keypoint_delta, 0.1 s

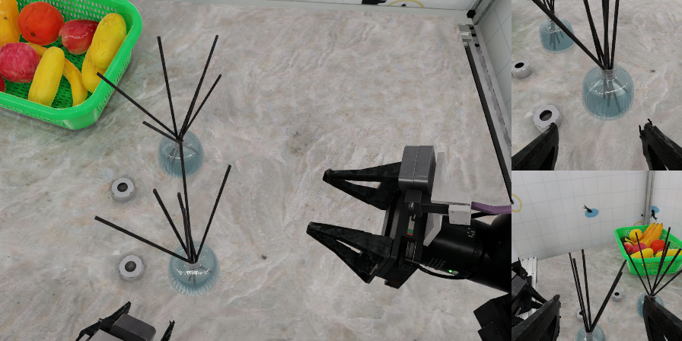R 111 416 177, -94 8 33, 33 8 94, 59. L -82 608 89, 36 38 85, 92 2 -39, 58. Camera 708, 8 89 45, 100 -9 0

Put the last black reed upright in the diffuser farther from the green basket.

R501496498498499495500497504 L503494499504492501495494503
